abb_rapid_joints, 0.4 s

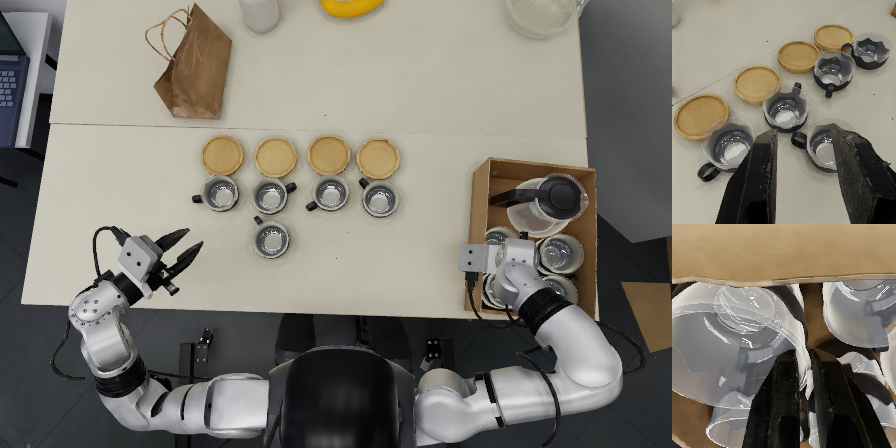R joints -113 -92 127 -23 16 43 60, 209 -312 89, -4 -29 -96, 99 -12 0, 4. L joints 7 60 57 -25 -38 58 -71, 232 251 213, 69 -58 -44, -64 -77 1, 26. Camera 142 1 896, 18 2 -98, 3 -100 -1
T_ROB_R: MoveAbsJ [-112.8,-91.5,126.8,-22.7,16.5,43.1,59.6], vmax, fine, tool0;
T_ROB_R: g_MoveTo 4.3;
T_ROB_L: MoveAbsJ [7.0,60.0,56.7,-24.7,-38.1,57.9,-71.2], vmax, fine, tool0;
T_ROB_L: g_MoveTo 26.2;

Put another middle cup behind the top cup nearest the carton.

T_ROB_R: MoveAbsJ [-125.6,-95.0,126.0,-19.5,8.3,37.1,78.6], vmax, fine, tool0;
T_ROB_R: g_MoveTo 0.0;
T_ROB_L: g_MoveTo 26.6;
